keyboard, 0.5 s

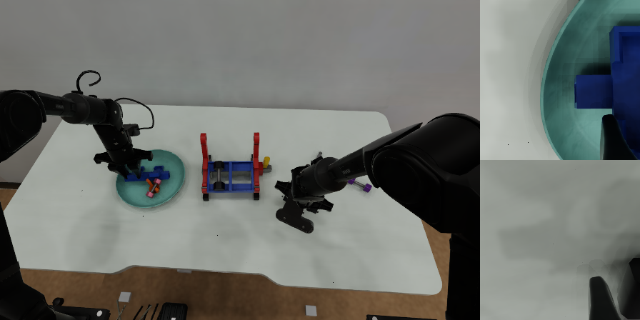R 171 630 310, 18 93 31, -88 2 47, 40. L -305 608 383, 1 99 -11, 100 0 7, 27. Camera 658, 0 82 58, 100 0 0

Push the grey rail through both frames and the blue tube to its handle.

R> d2 f9 w3 L> x27
